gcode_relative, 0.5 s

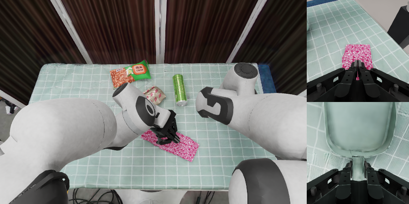R 574 -254 37, 1 0 -100, -90 -44 -1, 22. L 415 -75 65, -24 -61 -75, -93 36 0, 1. Camera 205 -50 869, 41 10 -90, 13 -99 -5

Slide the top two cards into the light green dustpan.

T1 G91 G1 X-48.6 Y-34.9 Z35.6 A0.9 B0.9 C26.0 S0.0
T2 G91 G1 X-10.0 Y-20.9 Z-18.3 A0.3 B0.1 C0.8 S0.0
